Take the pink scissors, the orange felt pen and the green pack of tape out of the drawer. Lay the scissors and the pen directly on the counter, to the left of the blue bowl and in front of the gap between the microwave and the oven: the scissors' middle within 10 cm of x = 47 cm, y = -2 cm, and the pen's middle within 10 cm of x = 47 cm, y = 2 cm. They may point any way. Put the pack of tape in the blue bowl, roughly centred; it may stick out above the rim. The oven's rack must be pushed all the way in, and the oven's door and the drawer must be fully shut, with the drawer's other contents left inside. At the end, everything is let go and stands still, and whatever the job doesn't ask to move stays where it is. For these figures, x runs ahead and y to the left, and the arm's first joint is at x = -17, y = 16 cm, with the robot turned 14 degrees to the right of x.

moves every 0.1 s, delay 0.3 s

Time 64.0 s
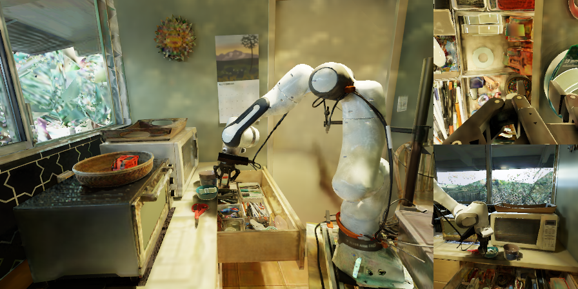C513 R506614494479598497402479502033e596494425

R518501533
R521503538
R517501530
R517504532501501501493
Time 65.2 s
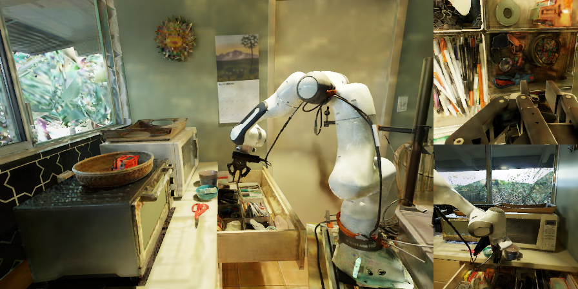C513 R523621522477597497403477502026e595499438

R513517534503500504493
R515520537503500504495
R512515530503501503500
R512517532503501503494
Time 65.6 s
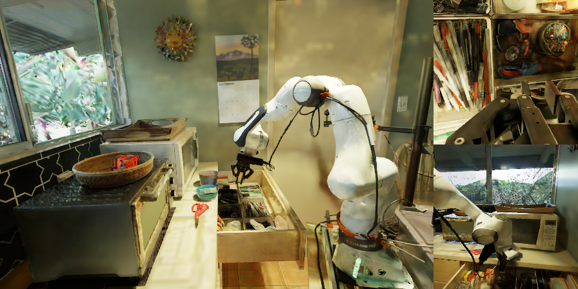C513 R528627530473596496404473502022e595502444

R511519533503501504494
R513523536503501504493
R510517530503501503500
R510520531503501503500
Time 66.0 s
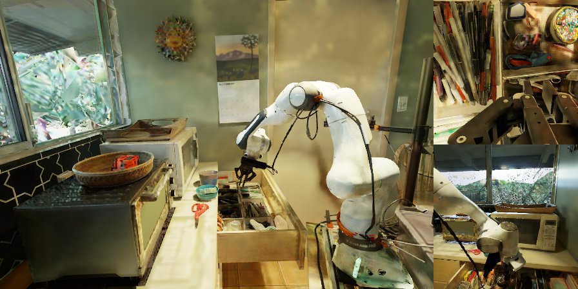C513 R533635538469595497405469502012e595507452

R508522531504500504500
R509525534504500505500
R507519528504501504500
R505521527503501503500
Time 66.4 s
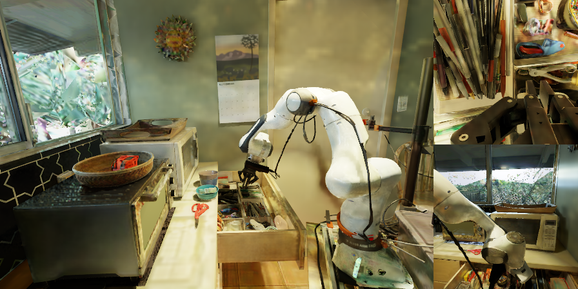C513 R537643545466594497406466502013e595513459

R502520524503501502500
R499519522503501501500
R499514519503501501500
R498512516503501500500
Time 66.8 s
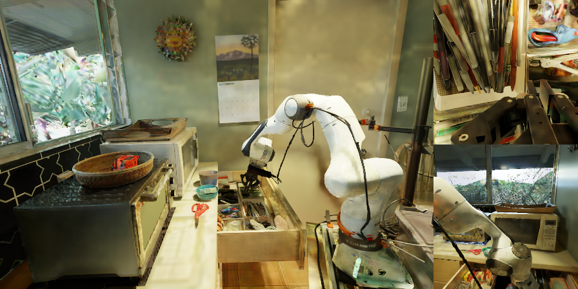C513 R540650551463593497407463502013e596518465

R498509514503501500500
R498507513503501500500
R498505512503501500500
R498504512503501500500
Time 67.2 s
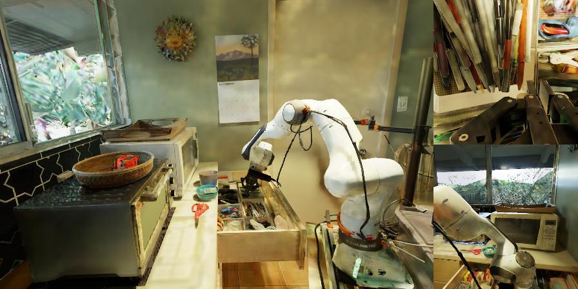C513 R540657554462593497407462502013e596523469

R498504511504501500500
R499503511504501500500
R499503510503500500500
R499500509
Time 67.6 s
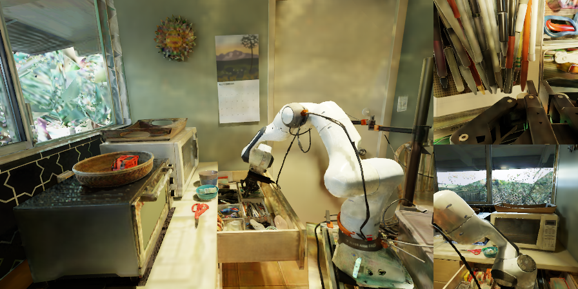C513 R540661555462592497407462502013e596527471

R499497509503501500500
R500495508503501500500
R500493508503501500500
R500493508503501500500
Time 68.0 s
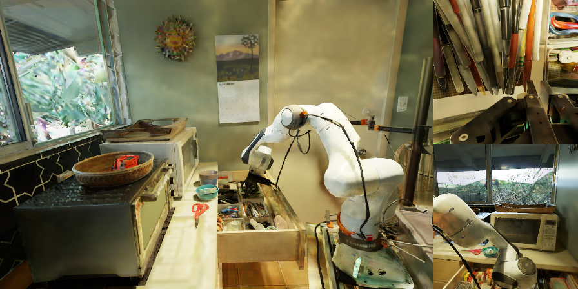C513 R540663556462592497408462502013e595528472

R500493507503501499500
R500494505
R500495502
R501496500
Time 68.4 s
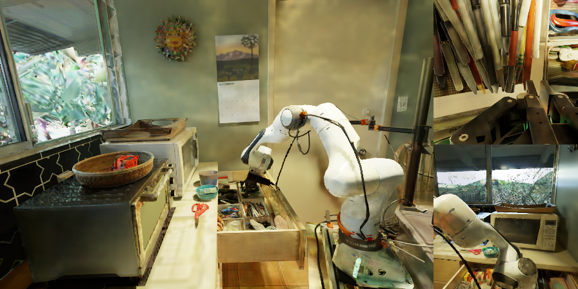C513 R540663557462592498408462502013e595529472

R501497499
R501497498
R501498498
R501499497
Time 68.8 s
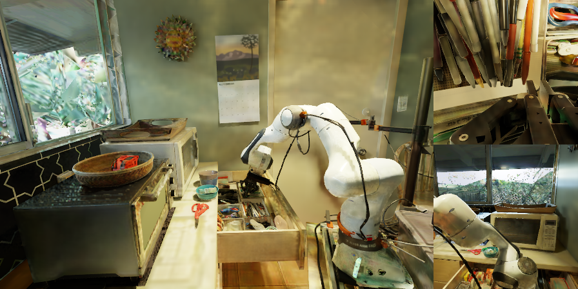C513 R539662558462592500408462502013e595529472

R502500497
R502500497
R503501498
R503500498
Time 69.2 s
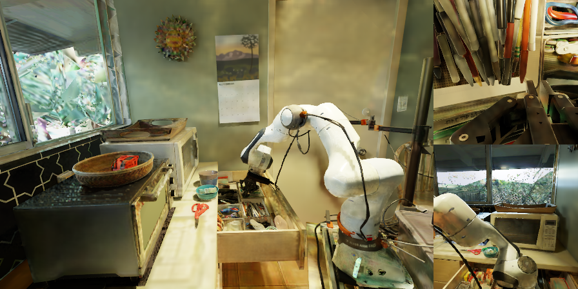C513 R539661558462592500408462501013e595528472

R503500499
hold
hold
hold
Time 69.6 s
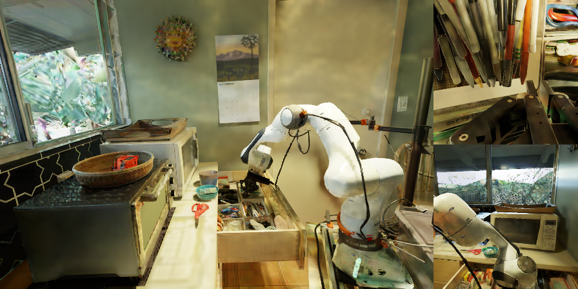C513 R539661558462593500407462502013e595528472

hold
hold
R499509499
R497518498
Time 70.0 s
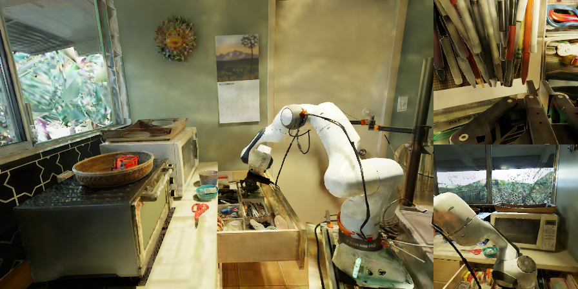C513 R540661558462593500407462502013e595528472

R497517499
R496520501
R496521503501500502500
R495521504
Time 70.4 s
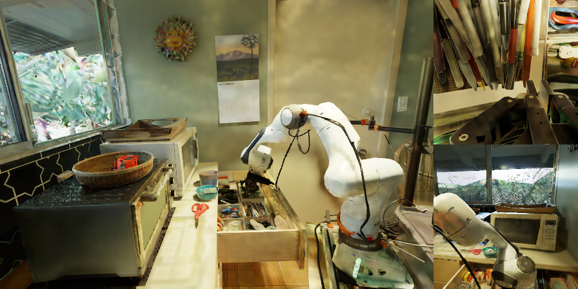C513 R540663556463593500407463502013e595528472

R493519505
R491517506
R490514507
R490513508
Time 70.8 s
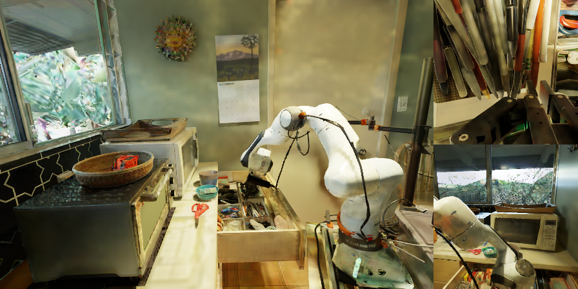C513 R540667555464593499407464503013e594530473

R492514508501499502500
R492516508
R493517508
R494517508501500501500
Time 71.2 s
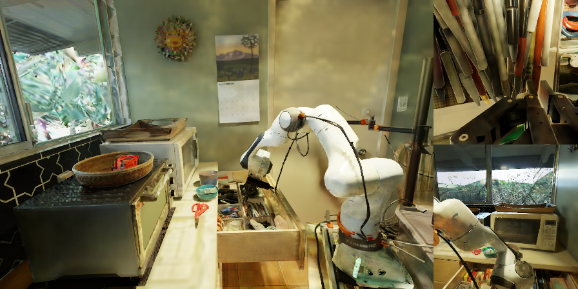C513 R539669555464593500407464503013e594531473

R495518508
R496516507
R496515507
R497513508
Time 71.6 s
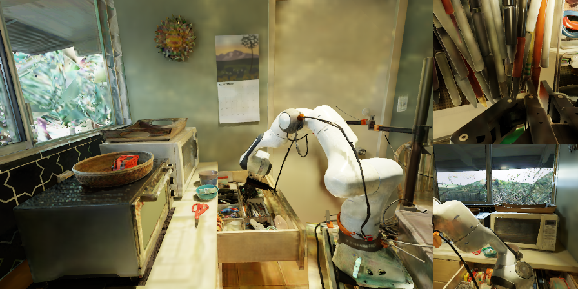C513 R538670555464593500407464502013e593532474

R497511508
R497511508
R497511507
R497510506
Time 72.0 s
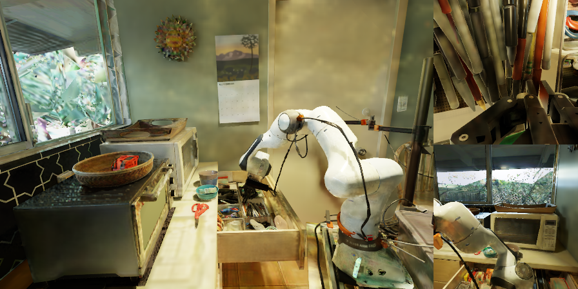C513 R538671555464593500407464502013e593533474

R498508504
R498506503
R499506502
R499505501
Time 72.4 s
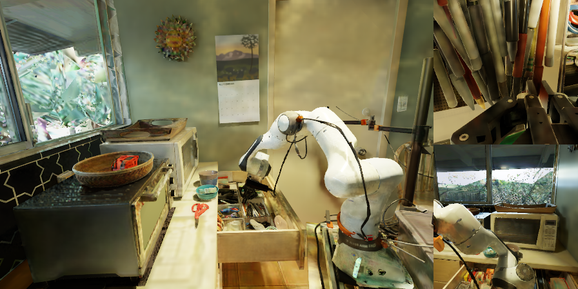C513 R538673557464593500407464502012e593535475

R499505501
R499505501
R499505500
R499505500
R499505500
R499505500
R499505500
R499505500
R499505500
R499505500500499500488
R499505500500499500488
R499504500500499500490
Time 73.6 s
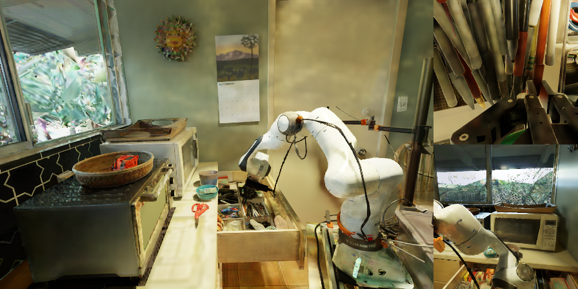C513 R537673557463593500407463503012e593535475

R499504500500499500492
R499504500500499500492
R499504499500499500492
R500504499
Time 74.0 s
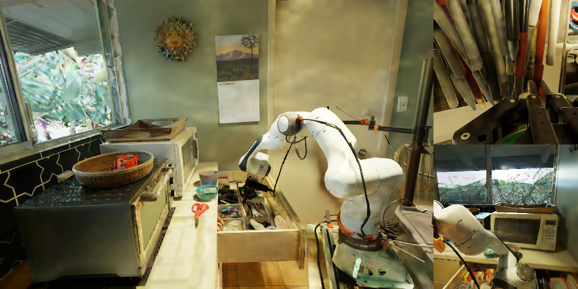C513 R537673557463593500407463503008e593536475

R500504499
R500504499
R500504499
R500504499
R500504499
R500504499
R500504499
R500504499
R500504499
R500504499
R500504499
R500504499
R500504499
R500504499
R500504499
R500504499
R501491495
R503479491
R504466486
R505454481
R501439471
R496428462
R497440464
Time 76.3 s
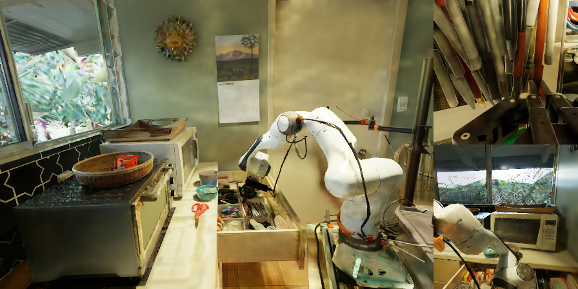C513 R537671557463593501407463502008e593534474

R493437457
R491436453
R488431448497502500493
R492444456497502500493
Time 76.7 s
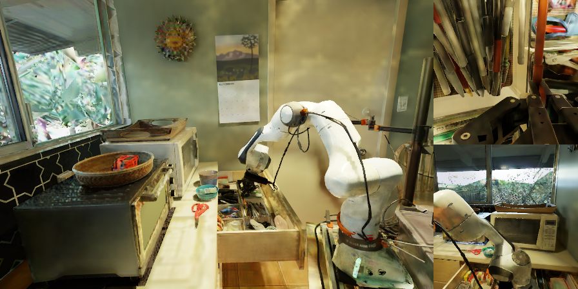C513 R535656552463593502407463500008e593522467

R492441454
R493439452
R491433448
R489427445
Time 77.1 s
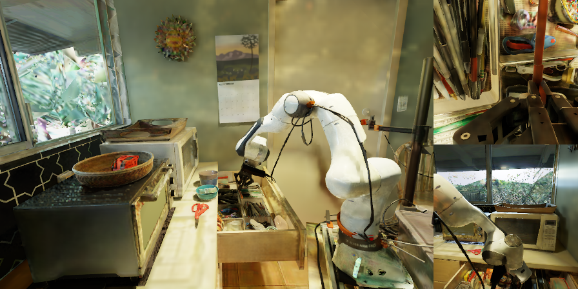C513 R529643545463593502407463500008e593513458

R496443455
R498444454
R499444453
R496439450
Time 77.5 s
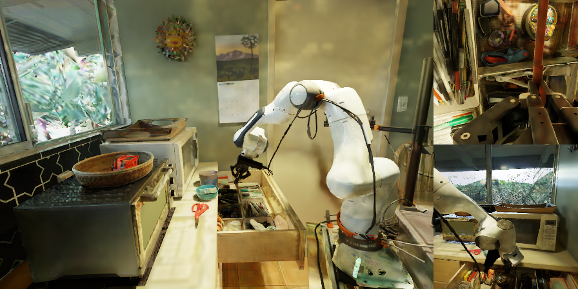C513 R523627535462592501408462501008e594504447

R499452459
R505467468
R511484477
R513495484
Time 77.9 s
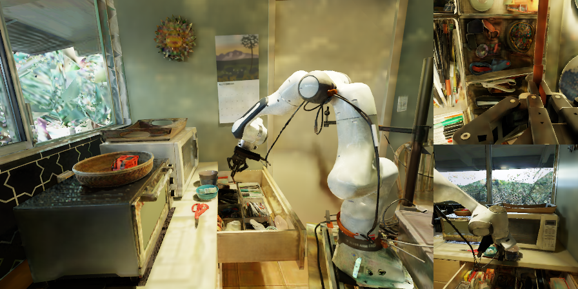C513 R517610525461592501408461501008e597497436

R512498486
R511497488
R509494489
R507493492
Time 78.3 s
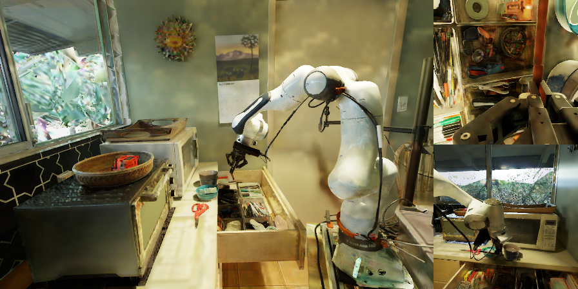C513 R517607522462592501408462501008e599495431

R505494495
R503497498
hold
R499502501
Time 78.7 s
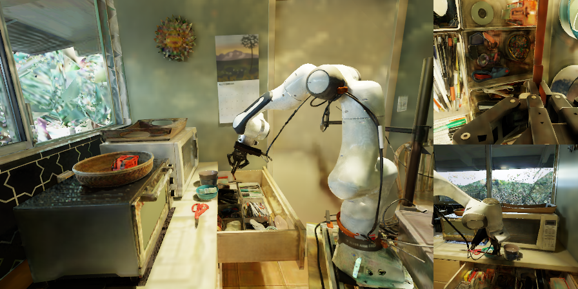C513 R520606520463593500407463502008e600494429

R498503502
R497502502
R497502502
R498502503
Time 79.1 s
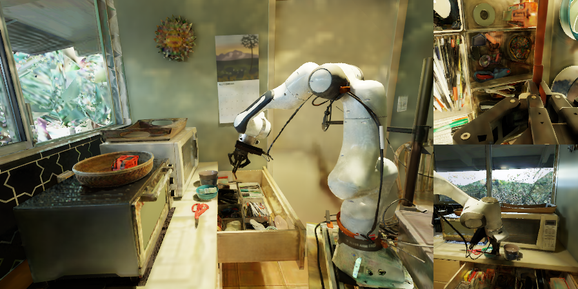C513 R520605519464593500407464502008e601494428

R498502503
R498502503
R498501503
R498500503
R497499503
R498499503
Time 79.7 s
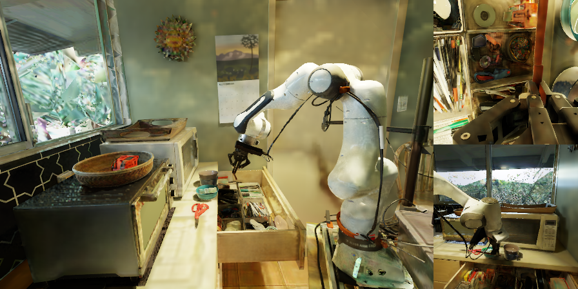C513 R520606519464593500407464502008e601494428

R498499502
hold
hold
hold
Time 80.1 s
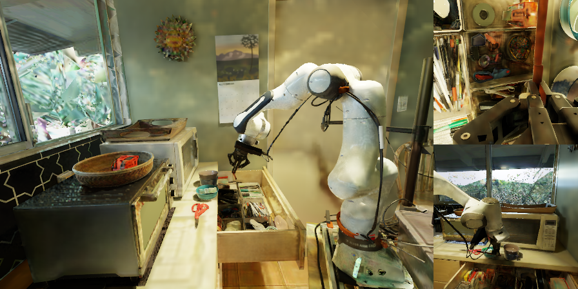C513 R520606519463593500407464502008e600494429

hold
R491500488501500500493
R482500477
R474500466502500499493
R479500469
R481499466503501498493
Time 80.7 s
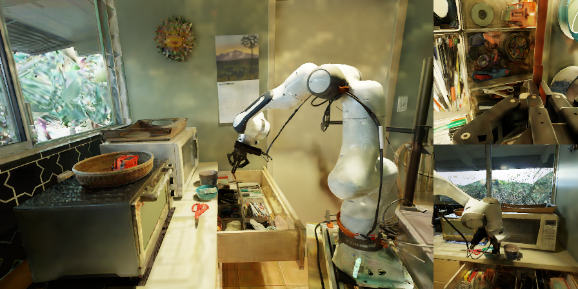C513 R517605518463593500407463502008e600494428

R482498464503502498493
R481497460503503498493
R487497467502502499493
R486497466502502499493
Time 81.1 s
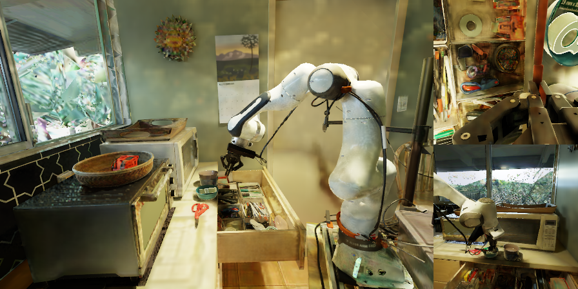C513 R508606510464593501407464500008e598494426

R486497466502502499493
R482497462503502498493
R487497468502502499493
R485497467502502499493
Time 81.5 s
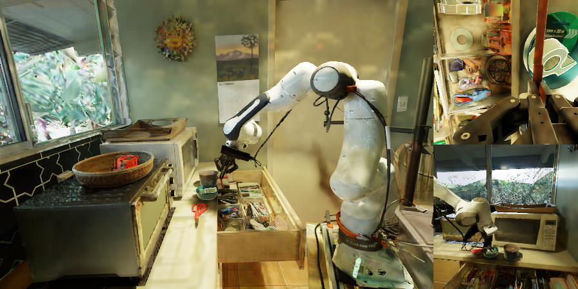C513 R502606501465594502406465501008e598493424

R485497467503502499493
R481498463503502499493
R487498469502502499493
R486498468502502499493
